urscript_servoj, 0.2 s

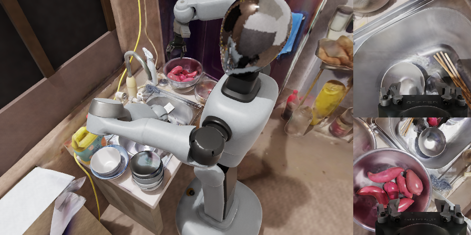R joints -99 -32 62 104 14 16 -68, 458 -352 245, 19 3 -98, 70 70 16, 69. L joints 154 73 -75 -106 -61 20 -8, 382 -114 -20, 21 -53 -82, -90 22 -37, 70. Camera -116 578 1039, 33 -54 -77, -86 -51 -1
servoj([-1.7344, -0.5625, 1.0817, 1.8076, 0.2527, 0.2717, -1.1876]) # right
rq_move(82) # right
servoj([2.6853, 1.2736, -1.3160, -1.8489, -1.0689, 0.3571, -0.1379]) # left
rq_move(81) # left

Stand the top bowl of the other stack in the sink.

rq_move(80) # right
servoj([2.5475, 1.1876, -1.4784, -2.0371, -1.1287, 0.5184, -0.0435]) # left
rq_move(78) # left
